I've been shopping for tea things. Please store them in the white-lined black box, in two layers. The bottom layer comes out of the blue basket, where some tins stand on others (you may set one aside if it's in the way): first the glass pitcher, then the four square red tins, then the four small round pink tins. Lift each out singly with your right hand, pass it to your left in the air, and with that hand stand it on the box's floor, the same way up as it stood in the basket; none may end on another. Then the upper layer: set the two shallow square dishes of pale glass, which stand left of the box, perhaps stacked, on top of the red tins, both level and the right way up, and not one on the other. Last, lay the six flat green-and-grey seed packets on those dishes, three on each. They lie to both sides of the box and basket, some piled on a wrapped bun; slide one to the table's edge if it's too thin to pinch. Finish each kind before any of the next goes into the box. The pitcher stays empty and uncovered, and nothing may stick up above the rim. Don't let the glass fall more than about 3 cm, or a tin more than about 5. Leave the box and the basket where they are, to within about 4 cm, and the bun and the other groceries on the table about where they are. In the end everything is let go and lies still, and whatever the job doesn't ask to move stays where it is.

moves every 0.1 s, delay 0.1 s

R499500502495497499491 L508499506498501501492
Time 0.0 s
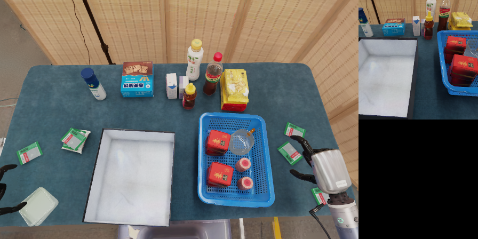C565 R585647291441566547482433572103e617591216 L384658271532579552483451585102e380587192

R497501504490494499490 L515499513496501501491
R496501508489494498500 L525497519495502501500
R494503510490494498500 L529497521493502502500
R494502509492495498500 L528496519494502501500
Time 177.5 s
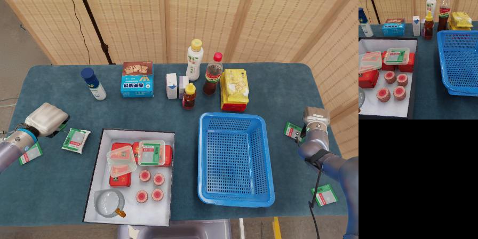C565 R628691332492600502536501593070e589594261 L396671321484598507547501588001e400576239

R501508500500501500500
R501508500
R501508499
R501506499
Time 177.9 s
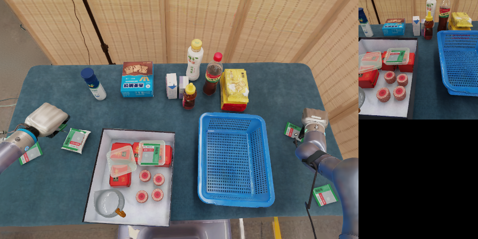C565 R629694332492600502537501593070e589597261 L396671321484598507547501588001e400576239

R501503500
hold
hold
hold
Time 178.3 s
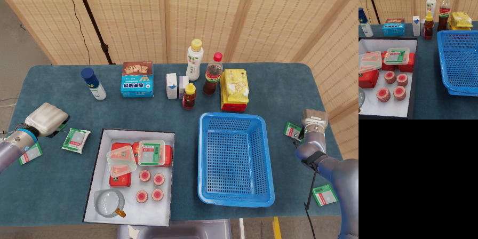C565 R629695332492600502537501593070e589599261 L396671321484598507547501588001e400576239

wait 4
R499507500500502500505 L514497495500506500500
R499514500500503500505 L527495489500512500500
R498512500500502501505 L522496492500509499500
R499508500 L521496492500509500500
R501507500 L528496488501513500500
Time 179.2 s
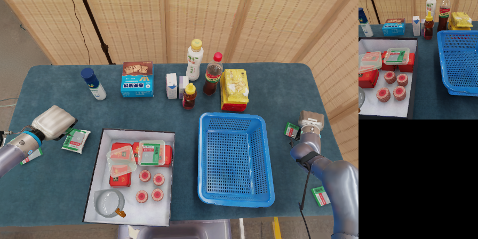C565 R629699333492600503539501592071e587603261 L404670317484598508558502582001e400573239

R500508499500501500500 L531496489501513499500
R500508499 L529497488500512500500
R500507500 L532497487500514500500
R500506499 L530497488500513499500
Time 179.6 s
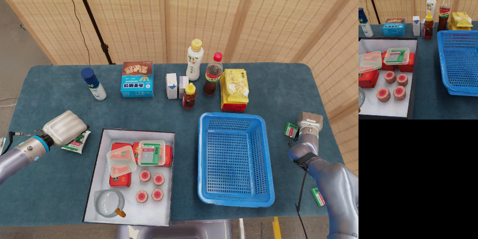C565 R629702333492600503540500592071e586606261 L415669313486598511571502571001e401572239

R500505499 L529498489500513500500
R501505500 L532500487501514500500
R500504500 L531500488501513499500e501500501
R500502499 L530503487499512499500
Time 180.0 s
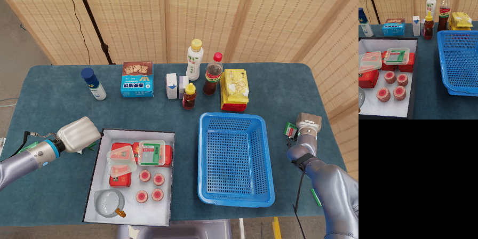C565 R629703333492600503540500592071e586608260 L427669308488598514583502556001e403571240

R500502499 L532504487500514500500
R500502499 L530505488500513500500
R499502498 L529509488500512499500
R499502498 L529512488500512499500
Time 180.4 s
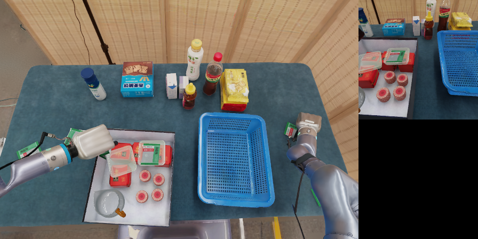C565 R629703333492600504540500592072e586608260 L440671303491598516592502539001e405572242

R499502498 L521509491500508499500
R499502498 L515510495500506500500
R500502498 L513514496500505500500
R500501498 L511511496500504499500
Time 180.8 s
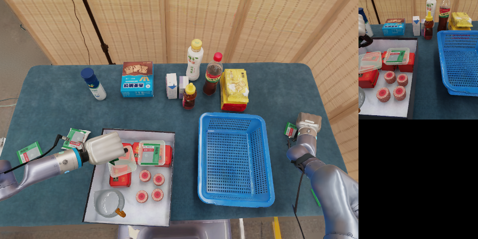C565 R629703333492600504540500592072e586608260 L447676300493598516596502529001e406576245

R499501498 L506510498
R499501499 L503512500
R500501499 L503511499500501500500
L502509499
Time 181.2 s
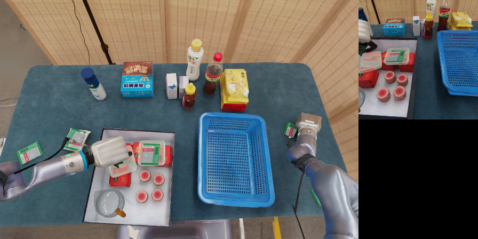C565 R629703333492600503540500592072e586608260 L448680299494598516596502528001e407580246

L501508500
L501508500
L501505500
L501505500
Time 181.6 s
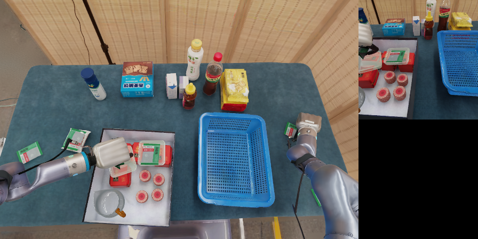C565 R629703333492600503540500592072e586608260 L448683299493598516596502527001e407583247

L501507500
L501506500
L502502500
hold
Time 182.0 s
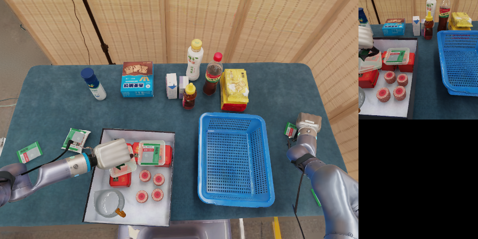C565 R629703333492600503540500592072e586608260 L448685299493598516596502527001e407585247

hold
hold
R500502499500500500492 L501499501500500499540
R500503499500500500492 L501499500500500499540
R500503499499500500484 L500500500500500500540
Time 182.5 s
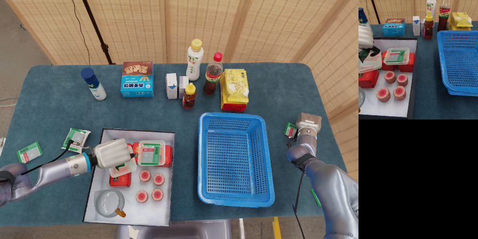C565 R629703333492600503540500592070e586608260 L448685299494598516596502527032e407585247

R500502499499500500484 L500500500500500500540
R500502499500500500484 L500500500500500500530
R500499501501501500484e499500500 L500500500500500500514
R499498501501500500484 L500492500500497499506
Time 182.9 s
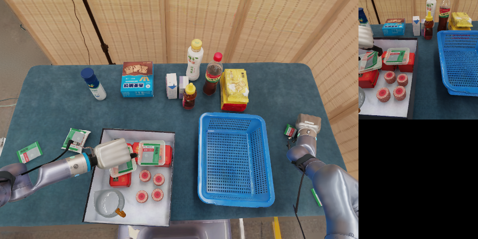C565 R628704331491600502540502592040e586608260 L449685299494598516596502527069e407585247

R500500500500500500484 L500500500500500500500
R500500500500500500484 L500500500500500500500
R500498502501500500486
R501495504502500499490
